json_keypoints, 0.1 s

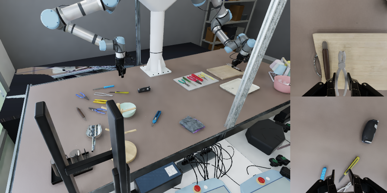R 200 -466 132, 0 -2 -100, 99 15 0, 44. L 402 745 61, -34 3 -94, -8 -100 0, 35. Camera 1445 -870 789, -74 38 -56, 45 89 0
{"right": {"points": [199.2, -463.1, 252.2, 167.9, -470.5, 132.3, 231.1, -461.2, 132.2]}, "left": {"points": [443.3, 740.9, 173.7, 400.2, 717.2, 60.8, 404.6, 772.1, 61.0]}}

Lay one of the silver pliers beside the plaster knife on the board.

{"right": {"points": [147.3, -514.4, 194.9, 115.9, -515.2, 74.8, 179.4, -517.1, 75.0]}, "left": {"points": [443.2, 740.8, 173.7, 401.5, 734.6, 60.9, 403.2, 754.7, 60.9]}}
